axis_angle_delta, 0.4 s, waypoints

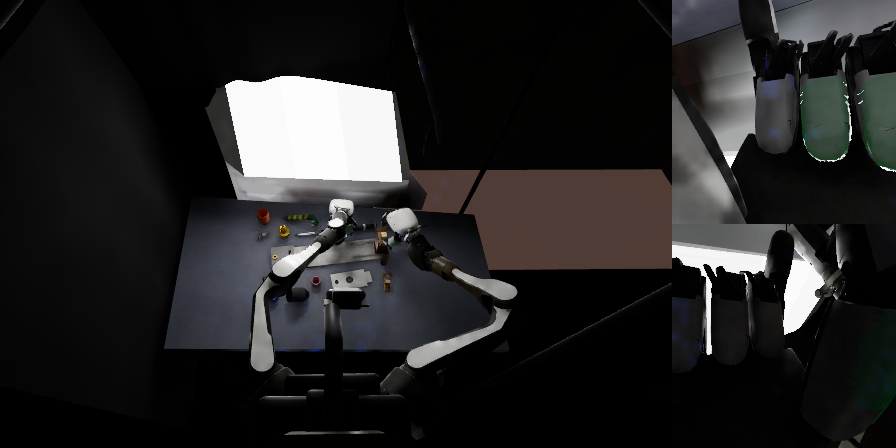R 525 -167 146, 18 68 -71, -93 -12 -35, 41, tips 30 106 71, 32 40 76, 19 75 5, 35 73 -7, 50 72 -24. L 619 -32 34, 8 -59 -81, 99 13 0, 41, tips 38 -111 66, 38 -45 70, 19 -76 8, 34 -74 -5, 46 -74 -24. Camera -182 24 1294, 54 -1 -84, 0 -100 1

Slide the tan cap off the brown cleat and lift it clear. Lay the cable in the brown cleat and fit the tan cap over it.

right position: 0.1 -0.1 -2.3; rotation: -0.89 0.44 -0.14 0.4; gripper: 3.8
left position: -0.2 0.1 -2.6; rotation: 0.66 0.74 -0.07 0.4; gripper: 3.8; thumb: 0.0 0.0 0.0
